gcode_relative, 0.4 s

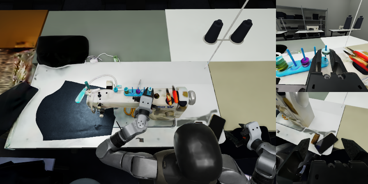R 162 -278 184, 72 32 -61, 37 -93 -5, 82. L 321 104 268, 97 -25 -2, -25 -97 0, 18. Camera -24 157 937, 45 0 -90, 0 -100 0

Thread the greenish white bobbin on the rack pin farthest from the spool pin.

T2 G91 G1 X0.1 Y0.3 Z-11.5 A0.1 B0.1 C0.2 S33.2
